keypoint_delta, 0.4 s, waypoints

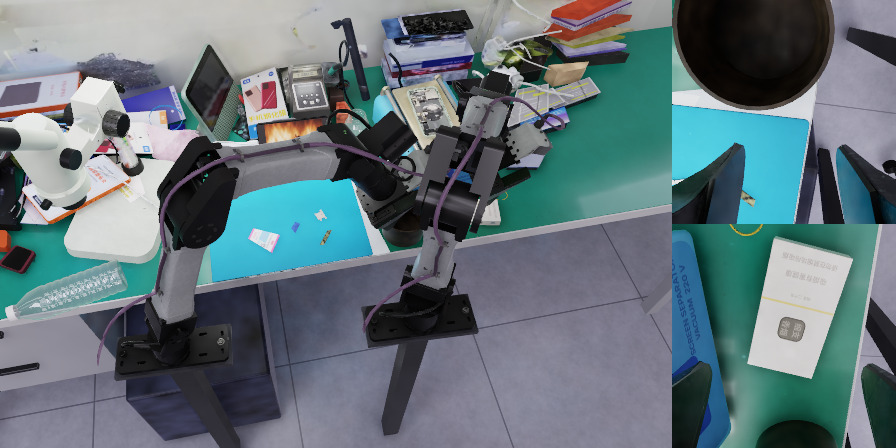R 294 936 736, 40 91 11, 22 2 -97, 83. L 94 916 649, 47 86 19, 31 4 -95, 50. Camera 1037, 0 83 56, 100 0 0

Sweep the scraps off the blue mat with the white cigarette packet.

R512521504524500478489497482 L533511503505493484527494481
